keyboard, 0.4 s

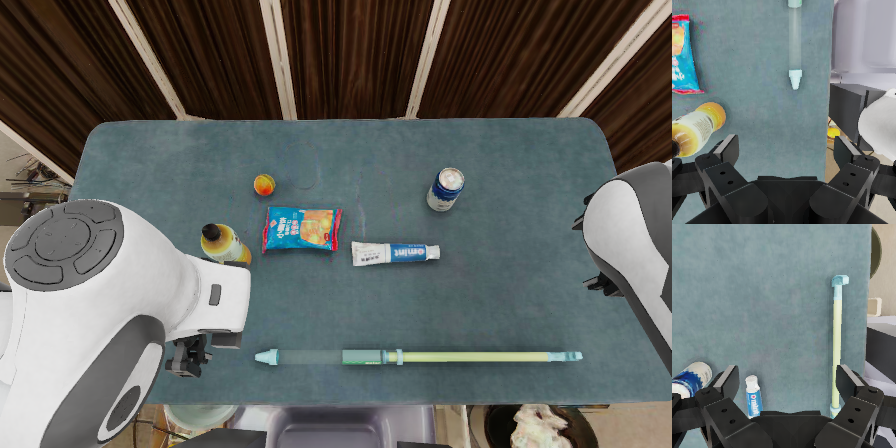R 375 555 174, 1 100 -1, -6 -1 -100, 85. L -187 557 74, -3 100 -3, -3 -3 -100, 84. Camera 859, -1 93 38, 100 1 0

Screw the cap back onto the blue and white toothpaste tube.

L> a8 r1 s4
